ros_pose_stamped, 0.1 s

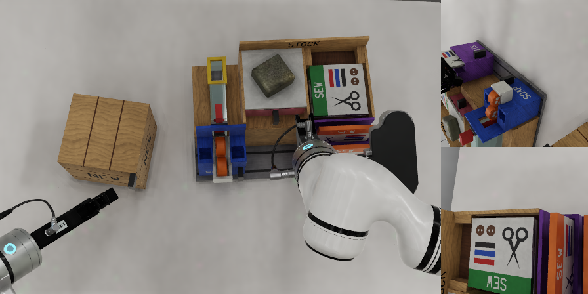R 418 -98 104, 49 -1 -87, -86 -17 -48, 0. L 320 174 101, 60 -58 -54, -16 58 -80, 0. Camera 165 10 905, 28 1 -96, 5 -100 0
right_pose: {position: {x: 0.4185, y: -0.0981, z: 0.1038}, orientation: {x: -0.738, y: 0.625, z: -0.198, w: 0.159}}
right_gripper: {position: 0.0000}
left_pose: {position: {x: 0.3201, y: 0.1740, z: 0.1009}, orientation: {x: -0.212, y: 0.853, z: -0.405, w: 0.252}}
left_gripper: {position: 0.0000}

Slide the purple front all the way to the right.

right_pose: {position: {x: 0.4187, y: -0.0981, z: 0.1038}, orientation: {x: -0.738, y: 0.625, z: -0.198, w: 0.159}}
left_pose: {position: {x: 0.3193, y: 0.1695, z: 0.0966}, orientation: {x: -0.236, y: 0.826, z: -0.439, w: 0.261}}
